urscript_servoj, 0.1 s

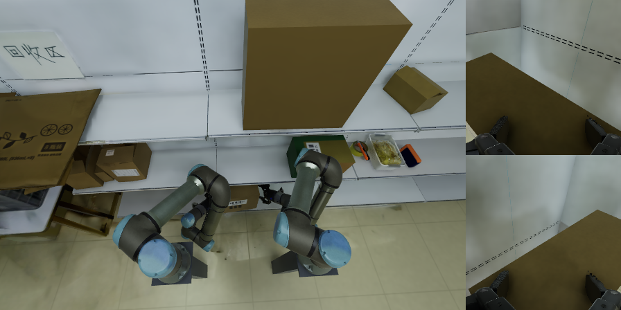R joints 62 13 110 -231 -36 -131, 460 -147 397, 53 64 -56, -68 -7 -73, 88. L joints 53 22 104 -273 -91 63, 427 146 398, 66 -51 -55, 67 7 74, 88. Camera -87 43 1757, 53 -2 -85, -5 -100 -1
servoj([1.0834, 0.2348, 1.9258, -4.0252, -0.6200, -2.2806]) # right
rq_move(0) # right
servoj([0.9192, 0.3925, 1.8091, -4.7657, -1.5856, 1.0998]) # left
rq_move(0) # left

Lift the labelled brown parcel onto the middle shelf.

servoj([1.0269, 0.2314, 1.9583, -3.9739, -0.6014, -2.3762]) # right
servoj([0.8599, 0.3943, 1.8114, -4.7751, -1.5497, 1.0705]) # left
